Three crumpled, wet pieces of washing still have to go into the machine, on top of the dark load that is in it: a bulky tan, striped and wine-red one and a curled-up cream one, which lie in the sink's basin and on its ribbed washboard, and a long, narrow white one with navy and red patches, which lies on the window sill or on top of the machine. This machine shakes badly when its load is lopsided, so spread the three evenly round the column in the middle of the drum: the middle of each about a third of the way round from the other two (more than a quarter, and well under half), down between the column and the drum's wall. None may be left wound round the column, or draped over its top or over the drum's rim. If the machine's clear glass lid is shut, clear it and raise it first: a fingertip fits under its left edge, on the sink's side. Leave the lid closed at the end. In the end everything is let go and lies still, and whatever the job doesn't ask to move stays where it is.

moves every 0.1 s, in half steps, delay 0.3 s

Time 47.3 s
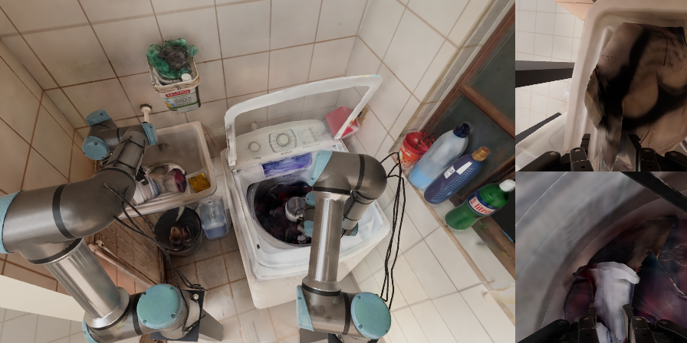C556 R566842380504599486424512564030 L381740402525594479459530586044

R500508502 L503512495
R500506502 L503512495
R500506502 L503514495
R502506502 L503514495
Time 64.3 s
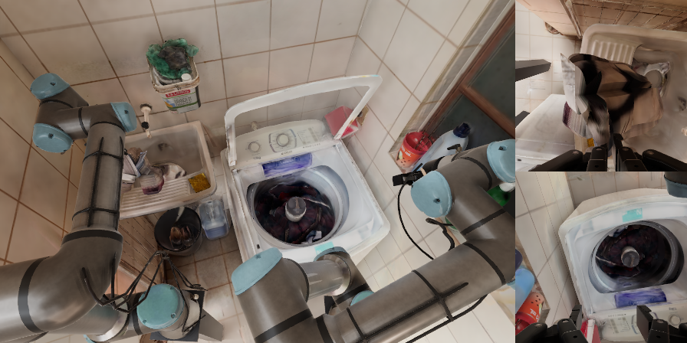C556 R605665352495590544400500490062 L383684396516598511463495593010

hold
hold
hold
hold
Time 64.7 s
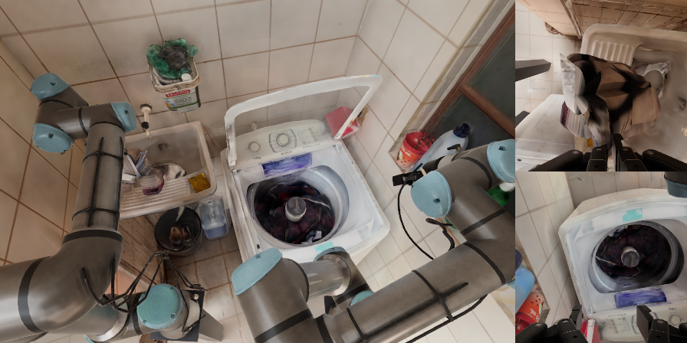C556 R605665352495590544400500490062 L383684396516598511463495593010

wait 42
L508498501
L533496501500504502490
L571492499498510502490
L614486495499516504490
L657482484497522507490
L696478470497528509490
L724476453498532512490
L741476433500536514490
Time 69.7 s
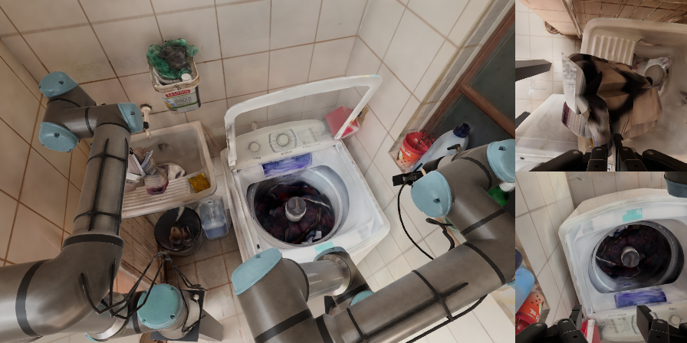C556 R605665352495590544400500490062 L393683396515598510468495595010

L745476412502540514490
L687482425502530512490
L681484412503532510490
L672488397504534512490
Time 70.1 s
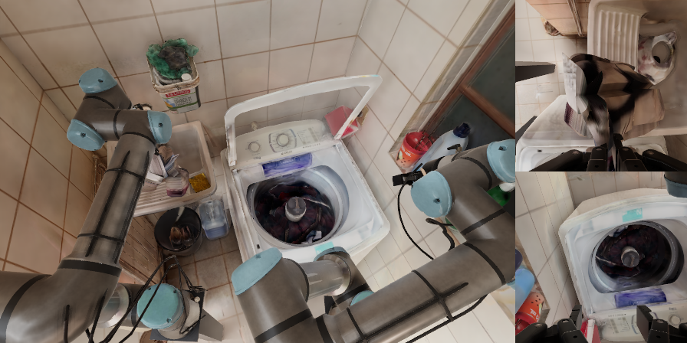C556 R605665352495590544400500490062 L420680390512599508481494598010

L676490380506536511490
L672492366508538511490
L655494363509538509490
L633498366509538509490
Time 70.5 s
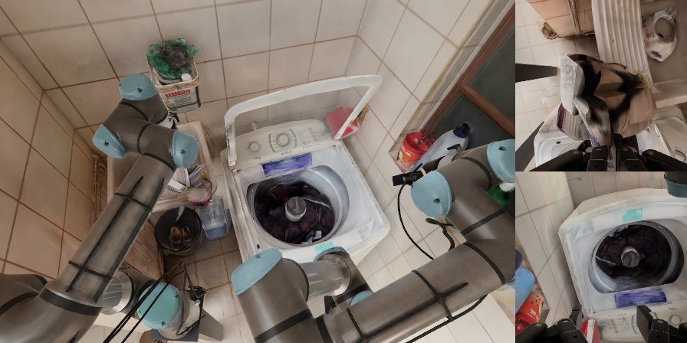C556 R605665352495590544400500490062 L443678379508599508496492600010

L610500376511534506490
L587502392509530505490
L565504411509524503490
L543504435506518501490
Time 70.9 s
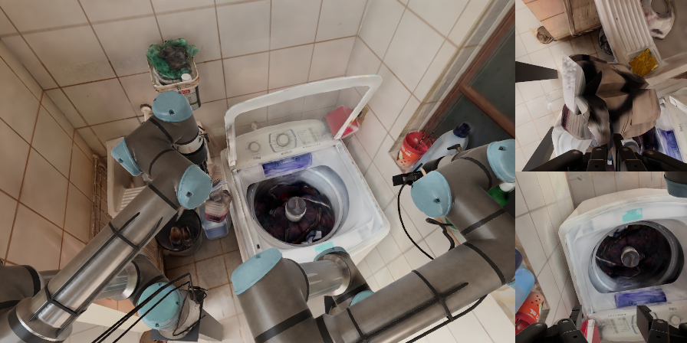C556 R605665352495590544400500490062 L461677363506599511512489599010

L526502460504512501490
L514502476502506500490
L506502489
L503502493
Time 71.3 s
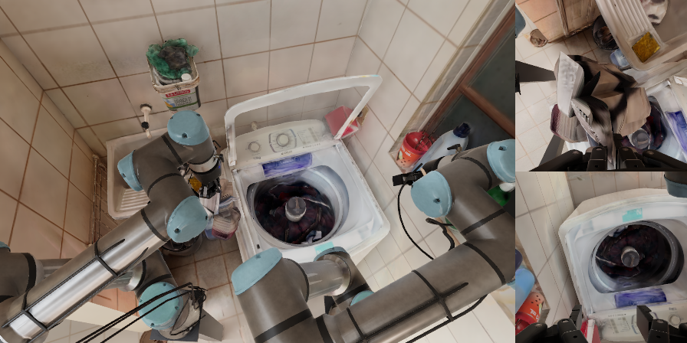C556 R605665352495590544400500490062 L469678353506599513521486597010

hold
hold
hold
hold
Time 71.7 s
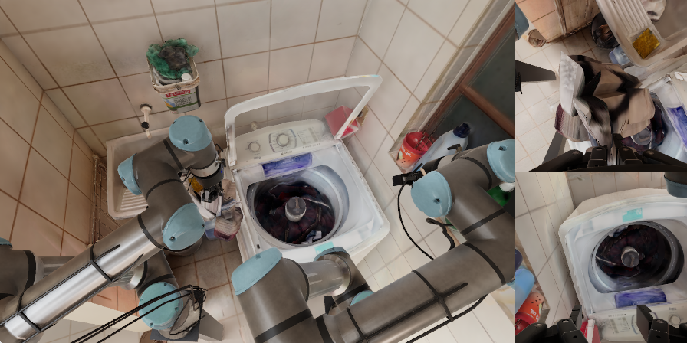C556 R605665352495590544400500490062 L470678351506599514523485596010

hold
L505498505
L521494515500504502490
L545490530500506502490
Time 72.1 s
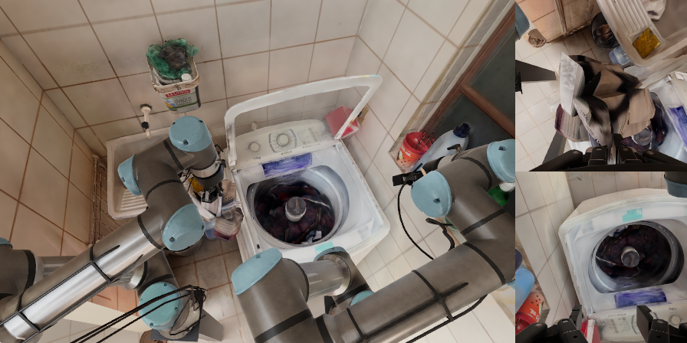C556 R605665352495590544400500490062 L470678351506599514523485596010

L577484551500512502490
L608482572500516502490
L642486594498520502490
L672496617498524502490
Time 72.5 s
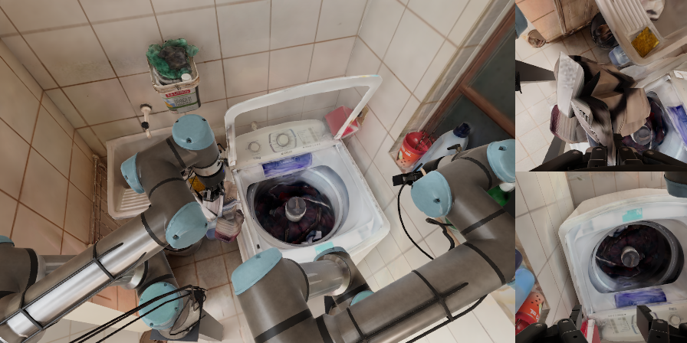C556 R605665352495590544400500490062 L473677353506599513524486596010

L701512637498528502490
L724534656498530502490
L679534624498524502490
L691556635498526502490
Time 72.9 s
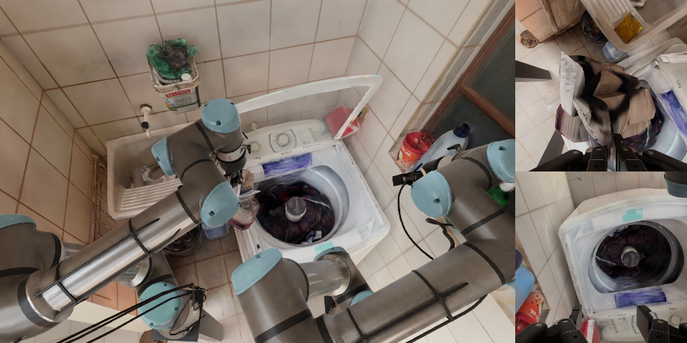C556 R605665352495590544400500490062 L490676365506599512533486594010

L703582647498528502490
L662572619498522502490
L681602636498526502490
L693634648498528502490
